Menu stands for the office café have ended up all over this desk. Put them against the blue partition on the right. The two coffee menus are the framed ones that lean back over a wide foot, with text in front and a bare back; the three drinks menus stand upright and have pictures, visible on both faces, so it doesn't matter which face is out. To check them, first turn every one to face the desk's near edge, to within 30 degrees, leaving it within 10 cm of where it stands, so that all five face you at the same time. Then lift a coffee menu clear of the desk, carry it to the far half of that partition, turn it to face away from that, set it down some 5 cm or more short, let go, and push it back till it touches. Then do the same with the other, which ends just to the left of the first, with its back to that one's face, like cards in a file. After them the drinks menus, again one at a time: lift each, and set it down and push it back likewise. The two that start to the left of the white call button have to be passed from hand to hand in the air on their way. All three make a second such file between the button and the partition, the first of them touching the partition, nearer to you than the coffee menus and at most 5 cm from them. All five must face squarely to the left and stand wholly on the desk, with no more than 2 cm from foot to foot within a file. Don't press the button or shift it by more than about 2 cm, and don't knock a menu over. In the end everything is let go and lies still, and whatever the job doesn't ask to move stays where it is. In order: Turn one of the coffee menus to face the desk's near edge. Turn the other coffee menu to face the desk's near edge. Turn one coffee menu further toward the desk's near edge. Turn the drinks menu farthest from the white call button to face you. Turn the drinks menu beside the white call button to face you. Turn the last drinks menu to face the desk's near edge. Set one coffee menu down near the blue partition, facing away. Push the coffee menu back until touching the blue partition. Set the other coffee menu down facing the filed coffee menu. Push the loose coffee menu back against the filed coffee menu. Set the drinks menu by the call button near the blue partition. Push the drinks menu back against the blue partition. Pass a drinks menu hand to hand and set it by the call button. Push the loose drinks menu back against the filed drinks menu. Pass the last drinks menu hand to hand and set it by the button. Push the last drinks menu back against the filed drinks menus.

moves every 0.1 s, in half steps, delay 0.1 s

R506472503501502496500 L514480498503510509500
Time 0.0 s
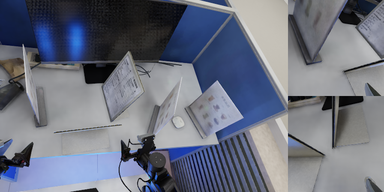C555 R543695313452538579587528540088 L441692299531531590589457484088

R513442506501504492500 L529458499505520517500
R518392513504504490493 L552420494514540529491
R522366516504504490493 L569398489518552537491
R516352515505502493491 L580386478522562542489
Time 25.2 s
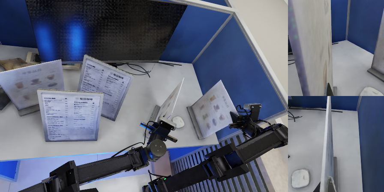C555 R653653342480551584597498525003 L578672335537502593593498463003

R497488506
R497488506
R497488506
R497488506
R497488506 L500482500501502496498
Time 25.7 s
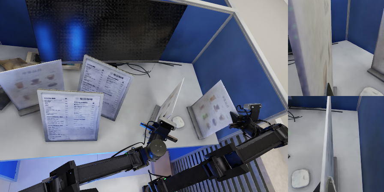C555 R653653342480551584597498525003 L578672335538502593593498463003

R497488506 L498462500503502492498
R491466509512496502498 L493454503503506492498
R486446512518494503498 L489446504503510492498
R478440511518504503498 L474446508504520490498
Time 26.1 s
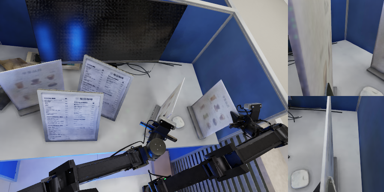C555 R653650343480550584597496525003 L577672335541503591591499459003

R474446508514514504498 L462446510506528489498
R473458504506534501498 L442446511508542487498
R478466500503548496498 L426446508508552485498
R484474499503560496498 L416448503508556485498
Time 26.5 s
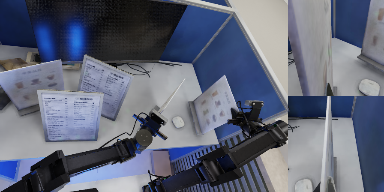C555 R647646343494548587600497508003 L567671338562505578578498438003

R492474501505564497498 L415448499510556485498
R490474498505568497498 L433456491510548487498
R490474496505570495498 L449462488510540487498
R491476492507570495498 L474472486508526489498
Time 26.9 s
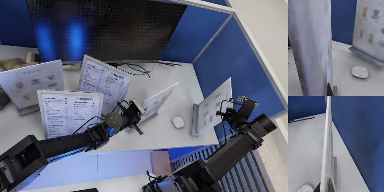C555 R641645342527551582595497470003 L552671339582505557557496418003

R494478489509570493498 L490484486506514491498
R498480486509572493498 L498494488503506496498
R503480482509574493498 L500504488500504500498
R513482482511570494498 L502502490498504500540
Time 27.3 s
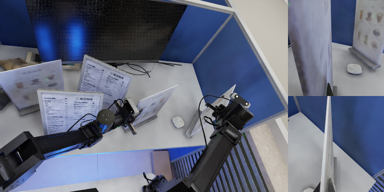C555 R635647341555552565578497437003 L550672338585503553553496415003

R522484477509566491498 L501500492498502500540
R524496479507550493498 L501498494498500500533
R521506485505534493498 L501498496500500500513
R516510490503520494498 L498474498
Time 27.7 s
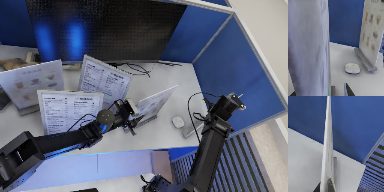C555 R636651338570553548559496419003 L551672337586503551552495414045

R513508494501512496498 L498450500
R511502494501510496540 L498422502
R511500494501508496540 L495410503
R511498494499508496533 L496412501
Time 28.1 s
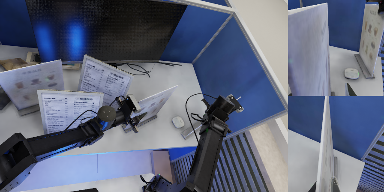C555 R636652338571553547557497418032 L551660338586502551551495414045

R511496494499508496514 L495412503
R511470494499508496500 L495408503
R509444495499508496500 L493404503
R505424497499506496500 L490418496
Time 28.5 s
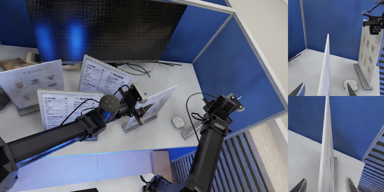C555 R636647339571552548557498418045 L551642339586502551551495414045

R501422496496504497500 L485436490497498504500
R475448504491488503500 L471476469497496506500
R449472514487474506500 L457504451497494506500
R412494528482452511500 L439532423500492502500
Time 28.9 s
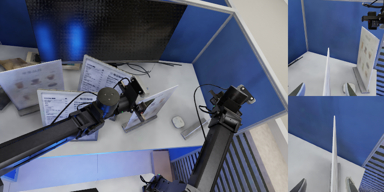C555 R631635341565554554564499424045 L546636334585506552552495415045

R391498537481438515500 L427542409504490501500
R376502541481428515500 L424548403509490497500
R374504541481426515500 L426548403511492496500
R374506539483424516500 L434554408509494495500
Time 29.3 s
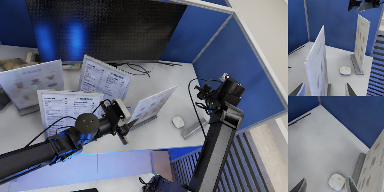C555 R607634350529565571592503460045 L532648315583506555555497417045

R372506538484424514500 L439554411507496497500
R371508536486424514500 L454538434507498497500
R371508536488426514500 L465526454505498497500
R371510536492426515500 L481510479
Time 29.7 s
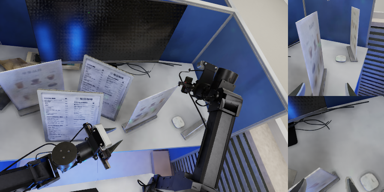C555 R582634358485570569599513508045 L523657301584504555555499416045

R371512536494424515500 L491502492
R369514536497424518505 L496496501
R365518535499424520505 L496500501
R363520535503426521500 L496500501
